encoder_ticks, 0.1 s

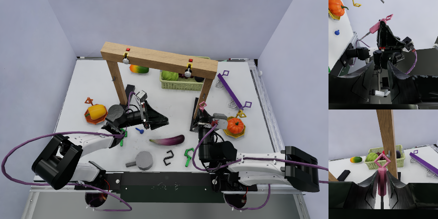R joints 72 61 19 75 71 -21, 226 -138 261, 98 -3 18, 0 -98 -18, 18. L joints -33 76 26 58 46 -93, 195 9 240, 20 -97 9, -6 8 99, 30. Camera -172 21 944, 51 -1 -86, 0 -100 1
2872,2737,2265,2898,2861,1811,18,1673,2912,2338,2711,2566,988,30

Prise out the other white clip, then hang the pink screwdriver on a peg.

2838,2736,2242,2877,2812,1832,2,1671,2905,2331,2705,2569,982,29
